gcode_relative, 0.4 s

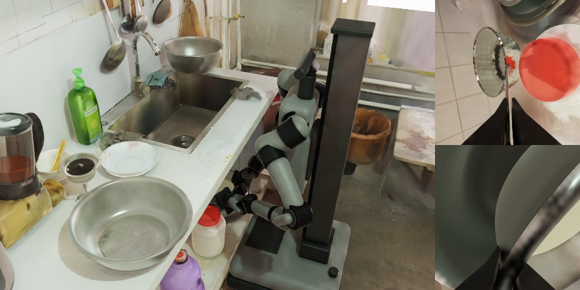R 329 -264 135, 40 -17 -90, 91 13 38, 10. L 298 84 335, 71 -40 -59, -57 16 -80, 4. Camera -237 1417 1618, 31 -77 -56, -93 -37 0

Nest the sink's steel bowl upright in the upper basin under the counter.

T1 G91 G1 X-0.2 Y-0.4 Z-0.2 A0.0 B0.0 C0.0 S0.0
T2 G91 G1 X0.0 Y0.0 Z0.0 A0.0 B0.0 C0.0 S0.0
